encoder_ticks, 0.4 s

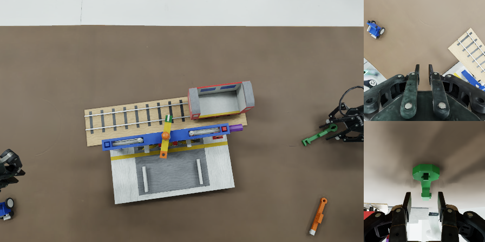R joints 109 -62 -115 -92 -16 94 63, 547 -489 27, -31 65 -70, -90 -43 -1, 40. L joints -3 -26 -1 -130 -1 104 -54, 416 402 259, 0 0 -100, 80 -61 0, 19. Camera 454 15 873, 15 -1 -99, 0 -100 1
3288,1341,739,1001,1865,3118,2761,40,2010,1747,2033,568,2037,3234,1439,19

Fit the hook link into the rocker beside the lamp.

3292,1340,738,1004,1858,3117,2762,39,2010,1747,2033,568,2037,3234,1439,20
